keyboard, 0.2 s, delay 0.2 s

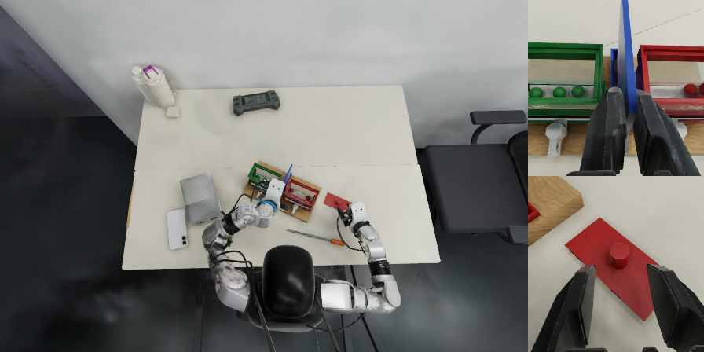R 299 1062 257, -27 58 77, 94 0 33, 35. L 54 961 303, 34 63 70, 90 -2 -43, 5. Camera 1104, 0 94 34, 100 1 0

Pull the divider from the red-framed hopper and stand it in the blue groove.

R> x1 L> f3 w2 x5
